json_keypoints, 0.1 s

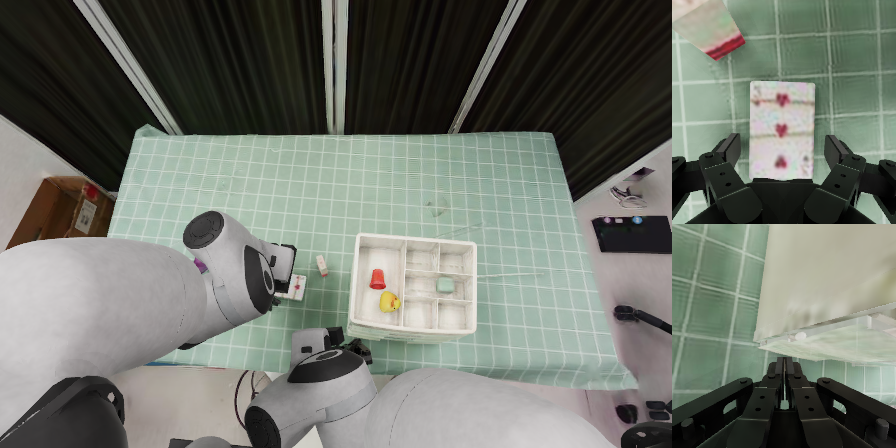R 270 -21 39, 41 -39 -82, 11 -88 47, 1. L 391 165 20, -1 -22 -98, -100 6 0, 75. Camera 218 20 842, 38 3 -93, 10 -100 1
{"right": {"points": [220.5, 26.2, 137.4, 269.1, -11.2, 33.7, 271.4, -29.9, 43.7]}, "left": {"points": [393.2, 190.8, 136.7, 344.1, 167.5, 19.6, 438.7, 161.8, 19.5]}}

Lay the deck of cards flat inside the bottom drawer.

{"right": {"points": [222.3, 25.7, 135.8, 271.2, -11.8, 32.4, 273.4, -29.4, 41.7]}, "left": {"points": [394.1, 190.1, 135.6, 345.1, 166.9, 18.5, 439.6, 161.2, 18.4]}}
